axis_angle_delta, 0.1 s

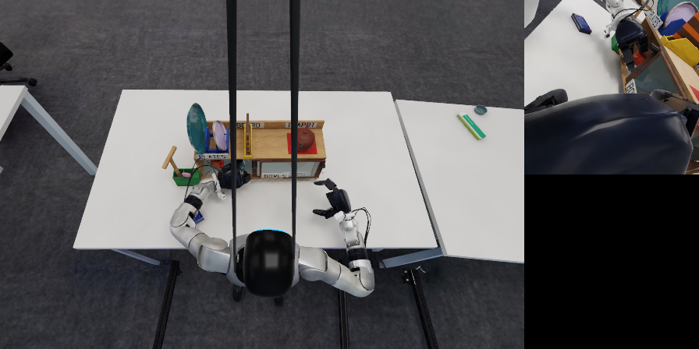R 246 -179 159, 18 94 -30, 81 3 58, 89, tips -24 29 118, -27 133 118, -53 46 56. L 377 123 64, 73 -4 -68, -4 -100 2, 61, tips 13 48 125, 17 125 124, 51 52 62. Camera -139 14 1049, 46 0 -89, 4 -100 2

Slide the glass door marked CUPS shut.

right position: 0.0 0.0 0.0; rotation: 0.70 0.10 0.70 0.1; gripper: 9.4; thumb: 0.0 0.0 0.0; index: 0.0 0.0 0.0
left position: -1.2 0.1 0.3; rotation: -0.61 -0.78 0.13 0.7; gripper: 6.8; thumb: 0.0 0.0 0.0; index: 0.0 -0.1 0.0
